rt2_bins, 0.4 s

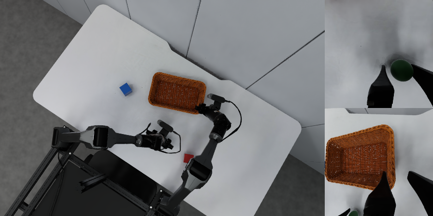R 520 -210 90, 29 42 -86, 31 -89 -33, 49. L 264 -102 21, 18 0 -98, 0 -100 0, 60. Camera 211 -145 1432, 14 9 -99, 54 -84 0

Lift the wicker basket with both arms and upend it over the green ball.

0 128 128 128 128 128 128 132 125 129 147 127 127 128 100
